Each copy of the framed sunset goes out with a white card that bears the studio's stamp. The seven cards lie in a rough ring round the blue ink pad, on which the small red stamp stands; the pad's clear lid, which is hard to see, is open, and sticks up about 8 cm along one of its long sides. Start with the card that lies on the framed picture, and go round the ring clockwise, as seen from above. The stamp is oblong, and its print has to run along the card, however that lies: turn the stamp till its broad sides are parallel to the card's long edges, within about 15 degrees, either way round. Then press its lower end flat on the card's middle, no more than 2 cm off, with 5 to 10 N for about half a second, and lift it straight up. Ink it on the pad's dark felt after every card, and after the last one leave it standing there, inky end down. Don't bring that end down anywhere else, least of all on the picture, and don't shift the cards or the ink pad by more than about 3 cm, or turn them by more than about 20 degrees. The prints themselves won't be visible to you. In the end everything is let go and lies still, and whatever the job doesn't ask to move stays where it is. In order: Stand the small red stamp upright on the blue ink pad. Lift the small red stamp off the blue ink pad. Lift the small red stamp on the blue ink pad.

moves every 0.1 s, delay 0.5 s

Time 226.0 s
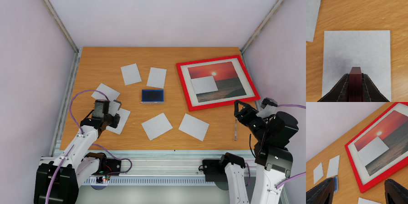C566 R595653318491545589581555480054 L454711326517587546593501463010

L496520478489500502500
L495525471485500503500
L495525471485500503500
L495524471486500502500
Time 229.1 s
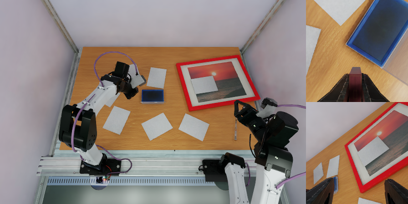C566 R595653318491545589581555480054 L485700360539588527550505413010

L532505490495523500500
L526505490495520500500
L517511490494516499500
L508516489493511498500
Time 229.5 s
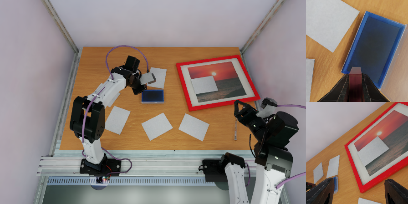C566 R595653318491545589581555480054 L498699364543588520532506406010

L503518491493508497500
L502517493494506497500
L502515494494505497500
L501515495495504496500
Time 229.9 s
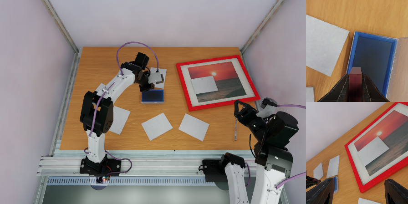C566 R595653318491545589581555480054 L506700364545588513516506401010

L501516496495504496500
L500516496495504496500
L499517495494504497500
L498515494494503497500
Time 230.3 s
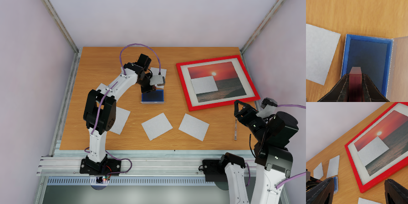C566 R595653318491545589581555480054 L507704363545589509511504401010

L498513493494503498500
L499509494495502497500
L499509493495502498500
L499509493495502498500
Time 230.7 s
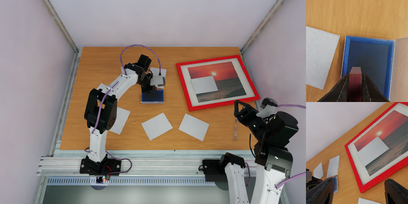C566 R595653318491545589581555480054 L508706363547588508510504401010

L498509493495502498500
L498509493495502498500
L498509492495502498500
L498509492495502498500
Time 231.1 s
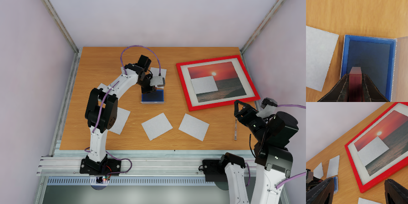C566 R595653318491545589581555480054 L508706364547588507509503400010

L498509492494502498500
L498508493495502498500
L498507493495502498500
L498507493495502498500
L498512490493503497500
L497517487491504496500
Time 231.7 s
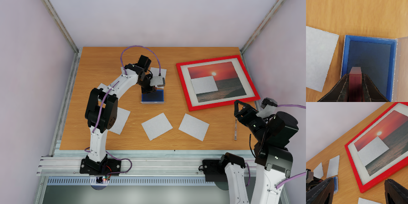C566 R595653318491545589581555480054 L508707363547588507509503400010

L497523487491504496500
L497528488491504496500
L496527489492503498500
L497522490492502498500
L494522487491502500500
L492525484490502502500
L488532480488501504500
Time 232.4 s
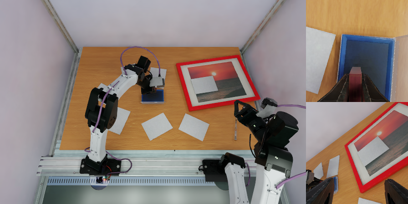C566 R595653318491545589581555480054 L507710362548588504508500400010

L485539475485501507500
L485539476486501507500
L485538476486501507500
L485538476486501507500
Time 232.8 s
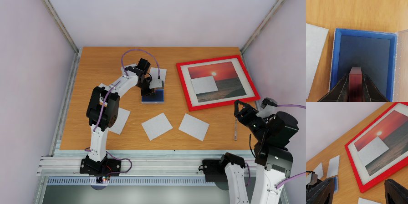C566 R595653318491545589581555480054 L507713362548588502508499400010

L485538476486501507500
L490527482489501504500
L495515488493502500500
L498492493496501499500
L500469497498500498500
L497464498498492498500
L493459499499484498500
L486463497499477498500
L480469496499473498500
L475478498498471498500
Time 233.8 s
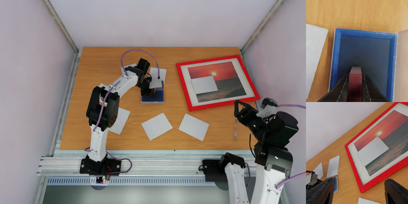C566 R595653318491545589581555480054 L507713362548588502508498400010

L472485502498470498500
L469488505499469499500
L467489506500469499500
L467488506501469499500
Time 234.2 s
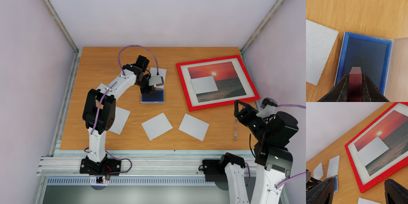C566 R595653318491545589581555480054 L505703361548587510523499403010

L467487507501469498500
L466488507501468498500
L465490507501468498500
L463492505501469499500
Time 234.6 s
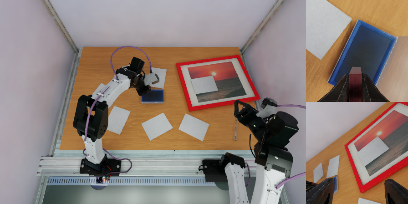C566 R595653318491545589581555480054 L498701361543588521548497413010

L463493505502469499500
L462494505502469499500
L462494505502469499500
L461494505502469499500
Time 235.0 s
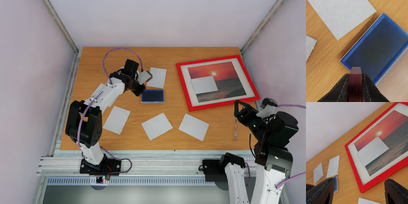C566 R595653318491545589581555480054 L489699362535588533571498430010

L461494505502469499500
L460495504502468499500
L460496503502468500500
L460497502502468500500
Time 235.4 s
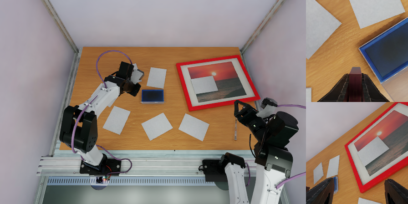C566 R595653318491545589581555480054 L480698363525588542588498452010

L460498502502469500500
L469497501502477500500
L470497501502478500500
L472496500502480501500
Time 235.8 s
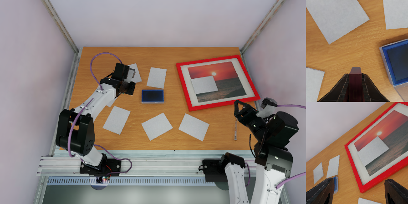C566 R595653318491545589581555480054 L470698364513587547597498478010

L473497500502480501500
L477497499501484501500
L479498498501486501500
L480498497500487501500
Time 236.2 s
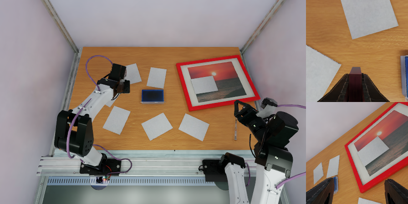C566 R595653318491545589581555480054 L462699365501587549600498501010

L480499497500488502500
L479499497499488502500
L479500496499488502500
L480501496499488502500
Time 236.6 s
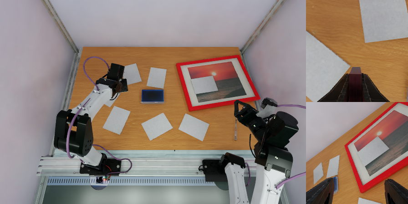C566 R595653318491545589581555480054 L458698366494586550599498515010

L483501496498490502500
L486501496498493502500
L488501496498495502500
L489501496498496502500
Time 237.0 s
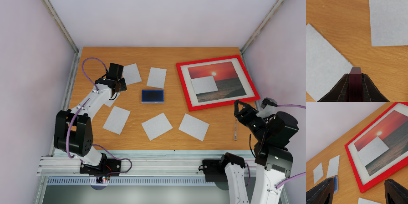C566 R595653318491545589581555480054 L455698366490586551597497524010

L490501496498497502500
L490501496498497502500
L490501496498497503500
L490501496498498503500
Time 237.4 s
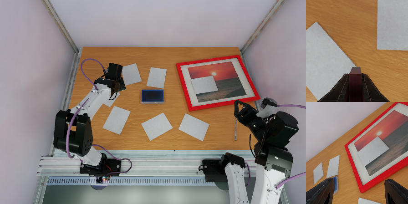C566 R595653318491545589581555480054 L453698366487585550595497530010

L490501496498498503500
L491501496498498502500
L491501496497498502500
L491501496497498502500
L491501496498498502500
L491501497498498502500
L491501497498498502500
L491501497498498502500
L491501497498498502500
L491500497498498502500
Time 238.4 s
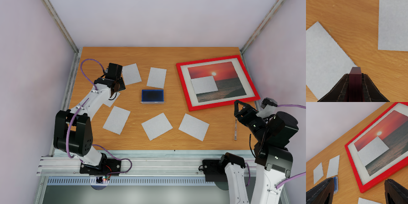C566 R595653318491545589581555480054 L452698366487585550595497531010

L492501497498498502500
L495500497
L497500498
L498499499
L498499499
L498499499
L498499499
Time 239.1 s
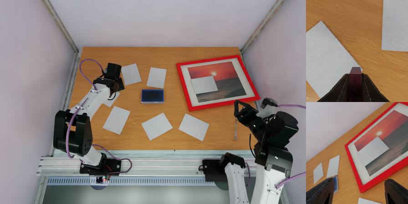C566 R595653318491545589581555480054 L451698366486586549595498532010

L498499499
L498499499
L498499499
L498499499
L498499499
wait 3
L490499501500492500500
L482500502501484500500
